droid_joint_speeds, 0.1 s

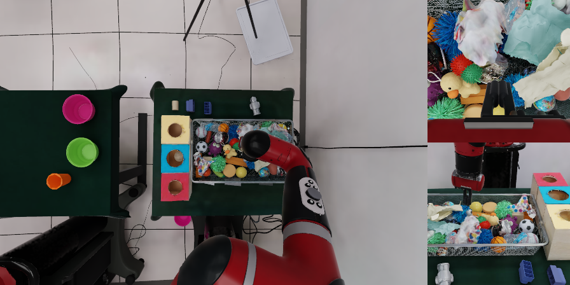R joints -19 -35 -8 91 0 34 90, 620 -127 162, -3 -10 -99, -23 -97 11, 0. Camera 628 50 1036, 1 -2 -100, -2 -100 2

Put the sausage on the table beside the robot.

[0.33, 0.13, -0.13, -0.15, 0.07, 0.11, 0.39, 0.99]
